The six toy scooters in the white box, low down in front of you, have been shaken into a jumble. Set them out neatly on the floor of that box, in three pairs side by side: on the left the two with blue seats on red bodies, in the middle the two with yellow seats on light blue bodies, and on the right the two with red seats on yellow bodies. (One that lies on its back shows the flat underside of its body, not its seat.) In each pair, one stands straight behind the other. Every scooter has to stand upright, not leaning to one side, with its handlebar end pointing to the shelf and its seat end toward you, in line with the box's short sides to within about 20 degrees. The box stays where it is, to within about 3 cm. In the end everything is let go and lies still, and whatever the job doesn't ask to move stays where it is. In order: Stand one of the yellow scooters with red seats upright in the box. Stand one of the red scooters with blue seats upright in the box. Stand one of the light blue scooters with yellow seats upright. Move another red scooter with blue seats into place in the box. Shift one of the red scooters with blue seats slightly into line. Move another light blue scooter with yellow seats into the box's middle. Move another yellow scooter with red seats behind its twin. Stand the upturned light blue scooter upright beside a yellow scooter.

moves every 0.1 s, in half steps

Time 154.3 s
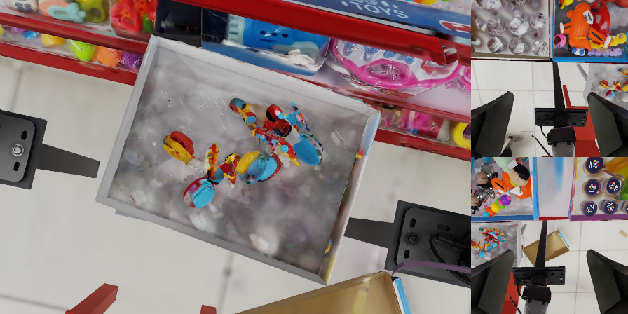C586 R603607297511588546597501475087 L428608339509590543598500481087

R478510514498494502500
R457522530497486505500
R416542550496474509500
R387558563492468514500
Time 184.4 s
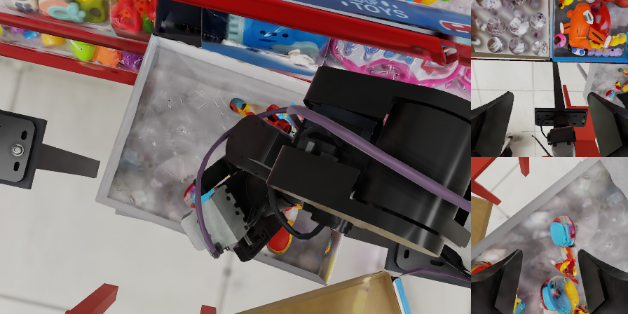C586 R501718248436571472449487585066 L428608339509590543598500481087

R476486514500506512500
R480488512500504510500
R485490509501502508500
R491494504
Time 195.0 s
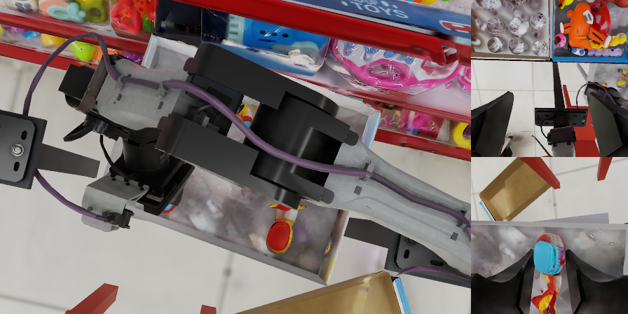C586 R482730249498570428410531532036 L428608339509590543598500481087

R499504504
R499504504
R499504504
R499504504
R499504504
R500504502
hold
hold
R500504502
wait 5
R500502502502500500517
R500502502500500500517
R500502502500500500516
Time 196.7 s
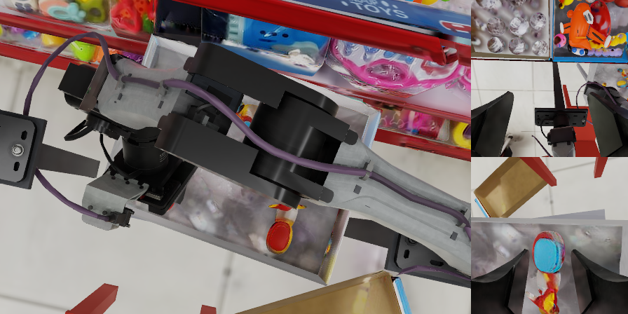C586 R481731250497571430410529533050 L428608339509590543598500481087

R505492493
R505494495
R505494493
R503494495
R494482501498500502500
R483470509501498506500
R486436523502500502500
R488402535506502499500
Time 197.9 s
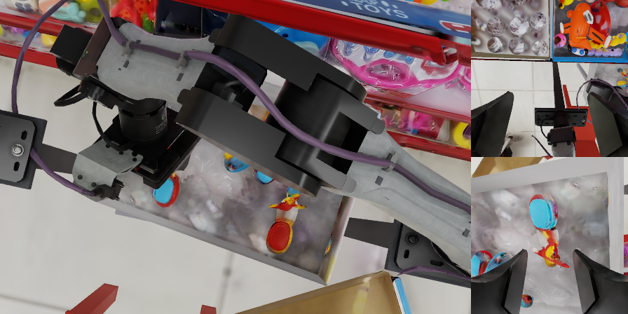C586 R484723264501583444419534548056 L428608339509590543598500481087

R634426535534570386500
R638440530537570388500
R608458515520550419500
R594480493502532443500
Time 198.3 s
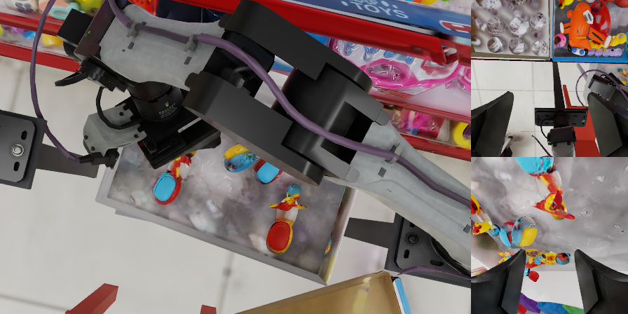C586 R497722274518589459452544576058 L428608339509590543598500481087

R573476475489518461500
R553464466486510470500
R540452462486508476500
R536452461484506479500
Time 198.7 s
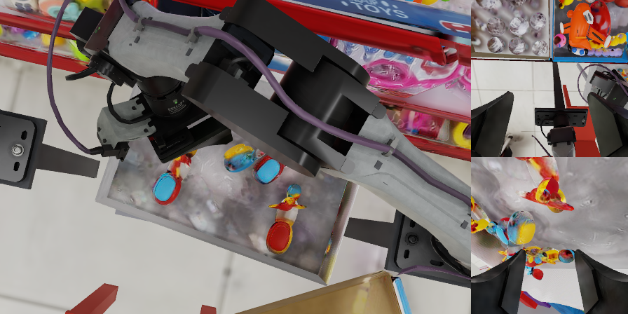C586 R501724275522589460458545578058 L428608339509590543598500481087

R536452461484506479500
R536452461484506479500
R536452461482506479500
R532454464484504480500
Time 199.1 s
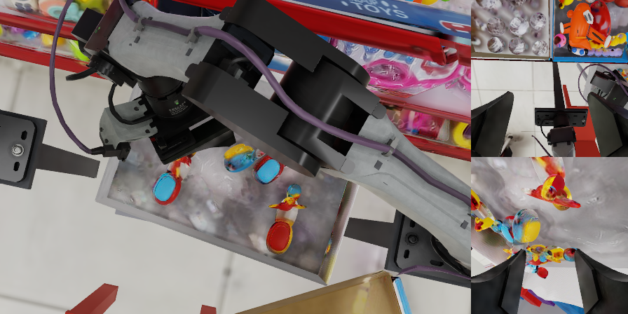C586 R502723274524588458461548578058 L428608339509590543598500481087

R527458469485504484500
R520464476488502488500
R513468483490502492500
R506474491495500495500
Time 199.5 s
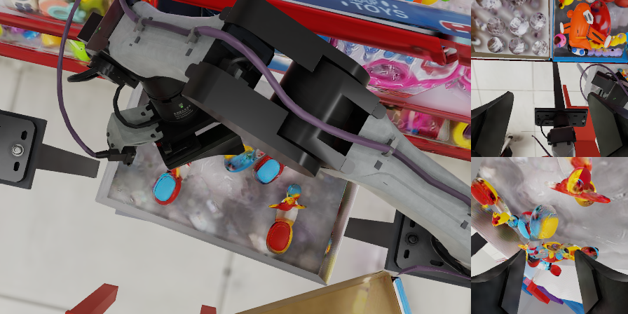C586 R505720270529584453465555576058 L428608339509590543598500481087

R502480498
R496488501
R496494503
hold
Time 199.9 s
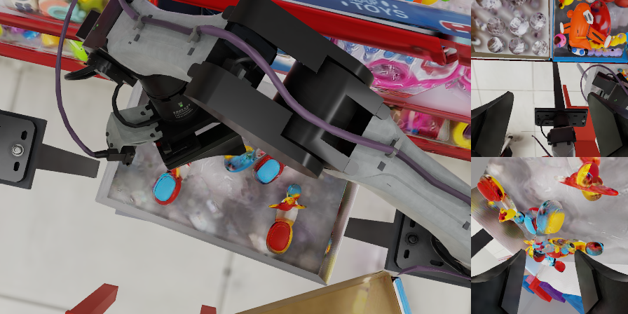C586 R505718270529583453466555576058 L428608339509590543598500481087

hold
R498504500
R498504500
R498504500
R498504500
R498504500
hold
R498504502
R498502502
R498502502
R497518496502498500511
R498532490502498498511
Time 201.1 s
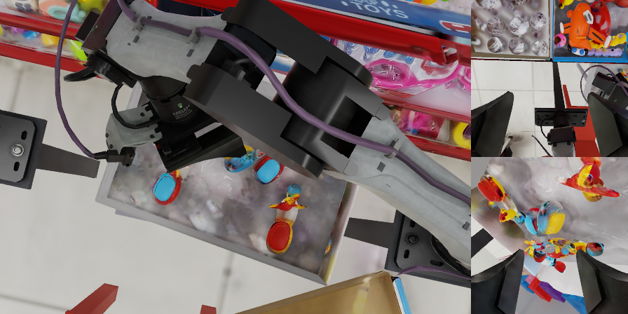C586 R505718270529583453465555576066 L428608339509590543598500481087

R503552481501496496506
R509570474501496496500
R517580472
R527580471
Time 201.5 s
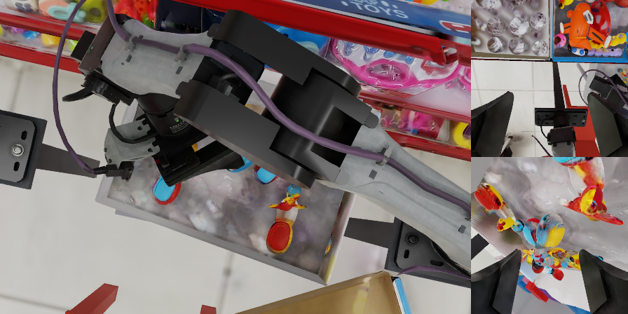C586 R505722266531583454463555575069 L428608339509590543598500481087

R532566476497502492500
R531554480497502492500
R524544486497502492500
R522538488497502494500
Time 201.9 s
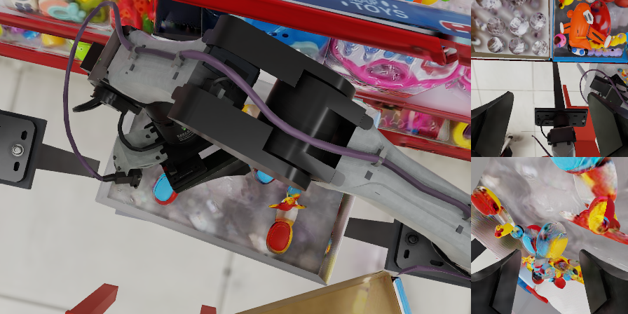C586 R507725265532583454464556575069 L428608339509590543598500481087

R520536488497502494500
R520536488497502494500
R518534489497502494500
R518534489497502494500
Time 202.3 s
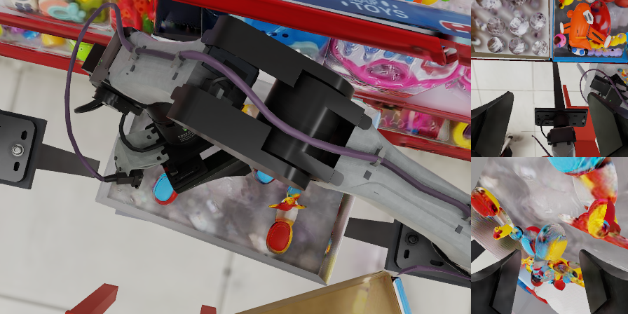C586 R507727264532583454464556575069 L428608339509590543598500481087

R518530489497500494500
R511518492
R502506498
hold
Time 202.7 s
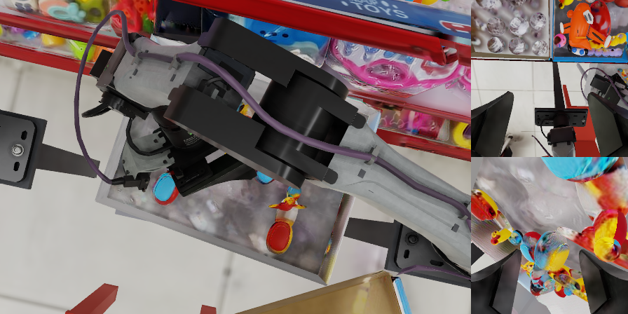C586 R509729263534581453466557574069 L428608339509590543598500481087

hold
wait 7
R498502500500500500460
R498502500500500500460
R498498500500500500460
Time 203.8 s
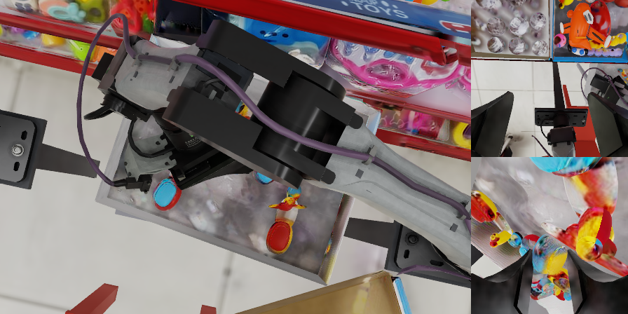C586 R510731263535581452466558574038 L428608339509590543598500481087

R495494505500500502462
R494494503500500502463
R494494503500500502463
R486484511503500508490
R479476516506498511490
R469462520509496519490
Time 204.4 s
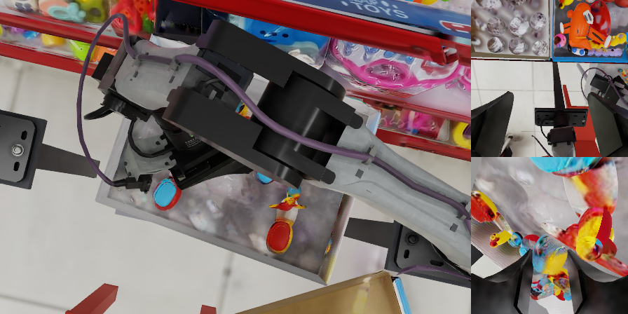C586 R510731263534581453466558574038 L428608339509590543598500481087

R460448524511492526490
R451444519516482542490
R446448514518474552490
R449456501518468556490
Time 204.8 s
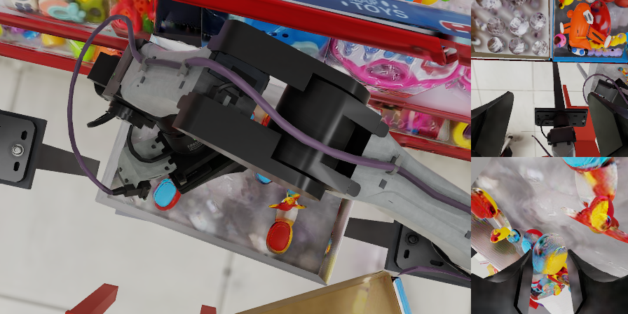C586 R507725263525588459452548573038 L428608339509590543598500481087

R448466495519464558490
R448472491519460560490
R443472490519458562490
R439470491522456567490
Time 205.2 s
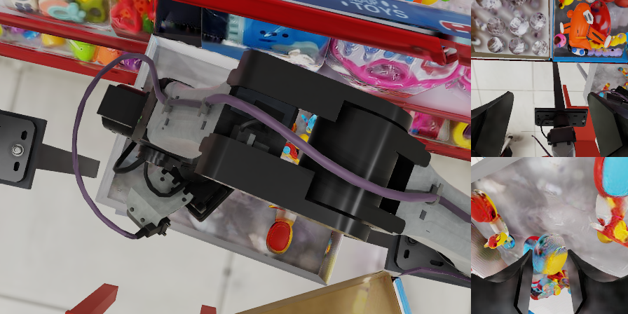C586 R506723258512594467429531563038 L428608339509590543598500481087

R435468491523456569490
R431466490525456571490
R425464491525456573490
R425462489525456573490
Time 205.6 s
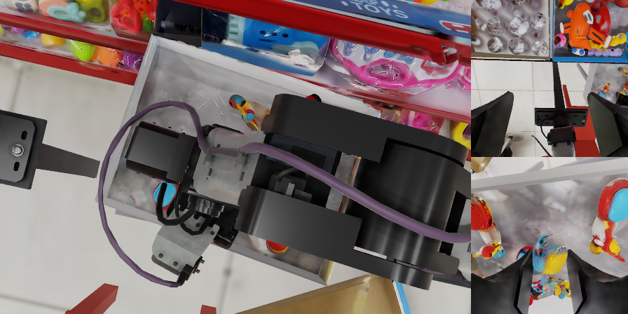C586 R504722252495597474412507546038 L428608339509590543598500481087

R425460489525456573490
R423458490525458573490
R423454488526460575490
R423452490525464571490
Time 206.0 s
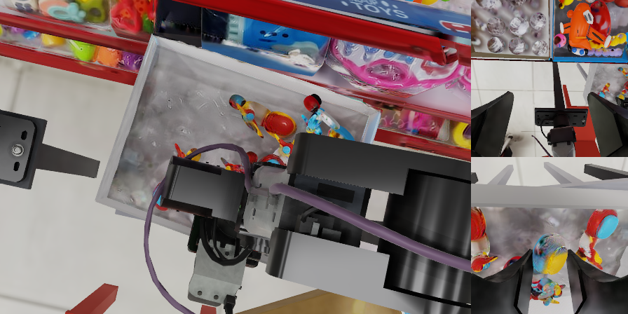C586 R503722247477595479405483526038 L428608339509590543598500481087

R423448490525466569490
R450460491517476550490
R480474491512482530490
R482474499508490521490
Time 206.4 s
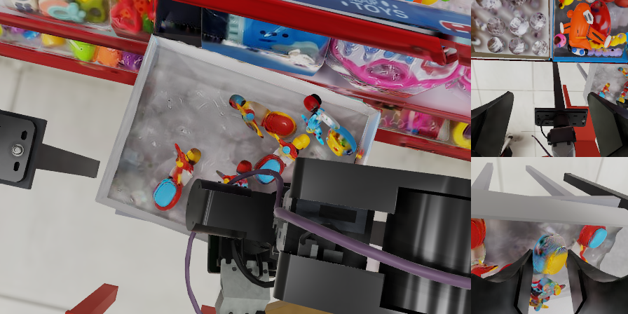C586 R503722243468593479405471513038 L428608339509590543598500481087

R474474505505494517490
R467472508506498519490
R467472508505498517490
R469472508505500517490
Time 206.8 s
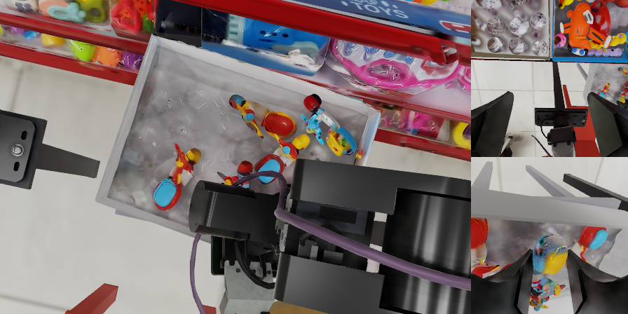C586 R503721243468592479405470511038 L428608339509590543598500481087

R469472508505500517490
R473474507505500515490
R479480506504500511490
R489490504501500508490
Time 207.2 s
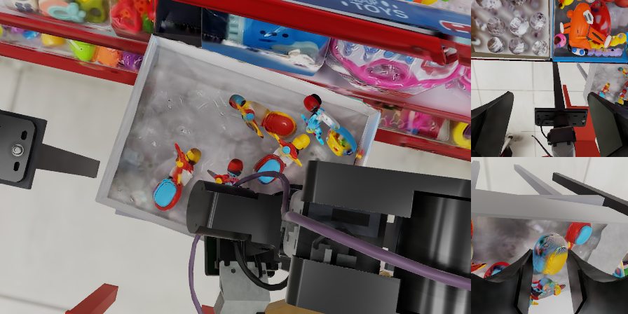C586 R500718244462590480408463510038 L428608339509590543598500481087

R496498503
hold
hold
hold
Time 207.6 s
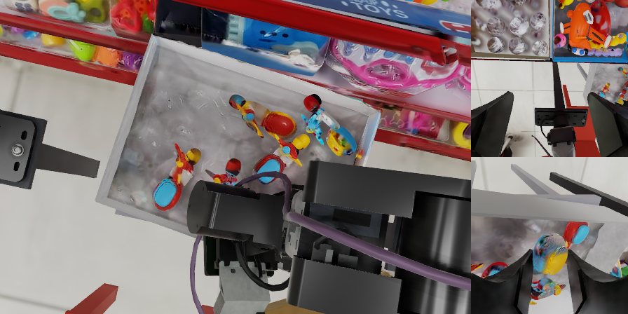C586 R499718244461590481408462510038 L428608339509590543598500481087

hold
R496512503498496498490
R492524503496492499490
R489544504495492497490
R491562506495494495490
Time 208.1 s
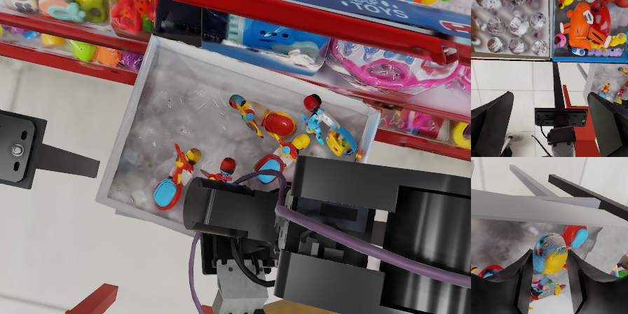C586 R498721244462590479408462507038 L428608339509590543598500481087

R497564505495498495490
R498556502
R502544502495500497490
R504536499495502495490
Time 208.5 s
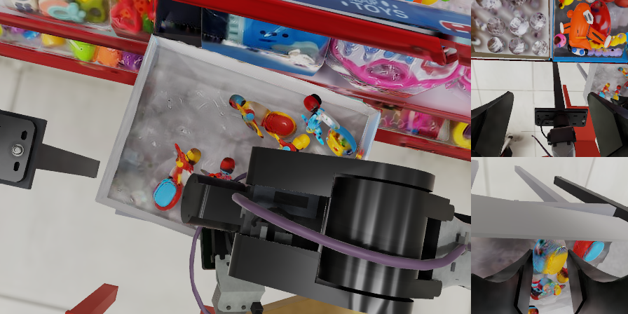C586 R498728244464591479407464506038 L428608339509590543598500481087

R506526499
R506522499
R506518499
R508518499
R508518499
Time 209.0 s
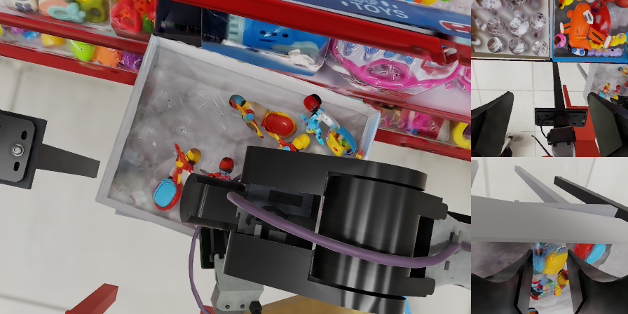C586 R498729244464591478407465506038 L428608339509590543598500481087

R508518499
R506514499
R504508499
R502504498
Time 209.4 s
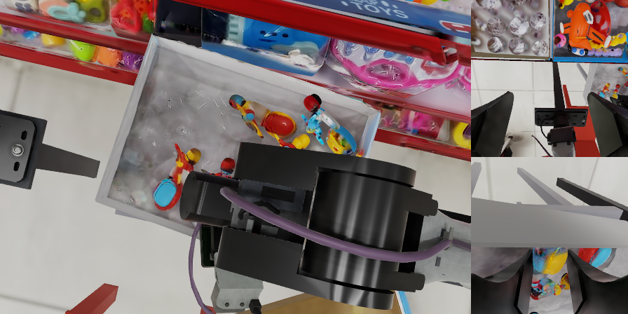C586 R499731244465591477406466507038 L428608339509590543598500481087

R504504499
R504502499
R504502499
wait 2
R502500500500500500515
